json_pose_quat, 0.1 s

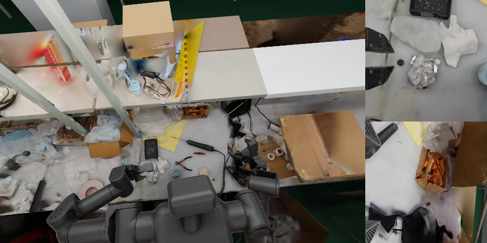R 373 -319 226, 79 24 -57, 29 -96 -1, 108. L 258 278 78, 6 -11 -99, -99 -15 -5, 24. Camera 51 12 1289, 42 -2 -91, -9 -100 -2
{"right": {"position": [0.373, -0.319, 0.226], "rotation": [0.071, -0.877, -0.126, -0.458], "gripper": 0.108}, "left": {"position": [0.258, 0.278, 0.078], "rotation": [0.020, 0.757, -0.651, 0.058], "gripper": 0.024}}

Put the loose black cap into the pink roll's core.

{"left": {"position": [0.253, 0.277, 0.061], "rotation": [0.020, 0.734, -0.678, 0.018], "gripper": 0.023}}
